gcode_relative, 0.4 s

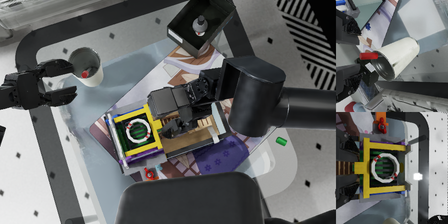R 312 -35 184, 0 50 -87, 100 0 0, 22. L 489 145 181, 17 -72 -67, 88 -20 43, 35. Camera 130 16 1174, 20 -7 -98, -33 -94 0

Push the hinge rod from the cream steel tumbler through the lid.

T1 G91 G1 X0.0 Y0.0 Z0.0 A0.0 B0.0 C0.0 S0.0
T2 G91 G1 X-0.5 Y-0.7 Z-0.1 A-0.3 B0.0 C0.3 S34.6
